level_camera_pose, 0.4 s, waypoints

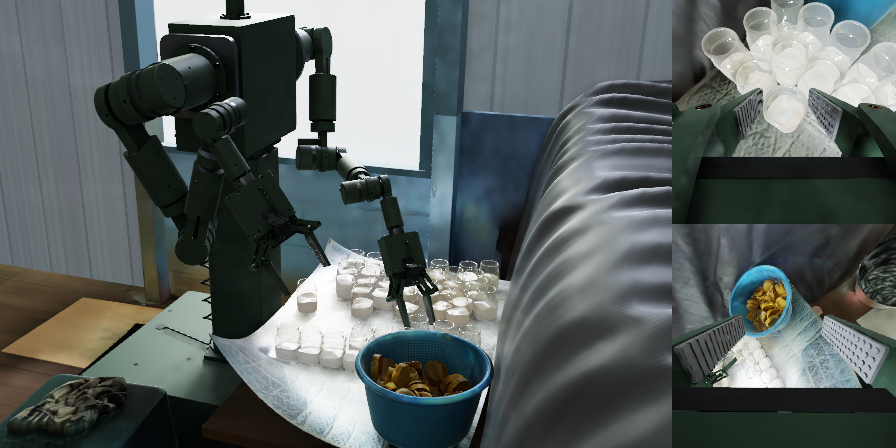R -51 608 1356, 53 83 -18, -75 36 -56, 85. L 196 853 1667, 22 80 -56, -93 0 -37, 56. Camera 931, 0 34 94, 100 0 0
R487652589553583482425536444085 L549713667522580444407500463056

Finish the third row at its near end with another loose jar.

L549710667522580444407500463057
